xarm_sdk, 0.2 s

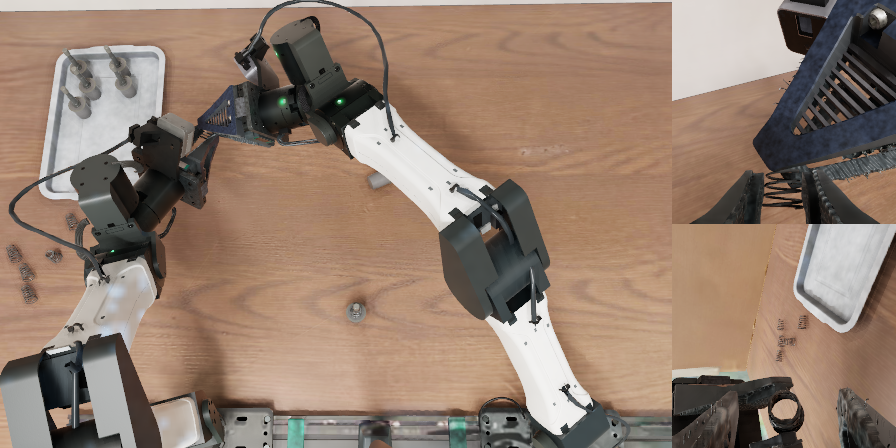R 416 227 177, -3 92 -39, 26 -37 -89, 49. L 399 244 176, 86 -44 -26, -46 -89 -1, 17. Camera 28 39 888, 32 2 -95, 0 -100 -2
right.set_servo_cartesian([416.2, 226.9, 177.3, -113.6, -12.9, 7.5])
right.set_gripper_position(429)
left.set_servo_cartesian([399.1, 243.9, 175.8, -178.2, -74.7, -29.0])
left.set_gripper_position(153)

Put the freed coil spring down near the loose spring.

right.set_servo_cartesian([416.6, 222.5, 184.3, -113.2, -13.5, 7.5])
right.set_gripper_position(440)
left.set_servo_cartesian([363.2, 255.7, 156.9, -180.5, -74.1, -27.1])
left.set_gripper_position(31)
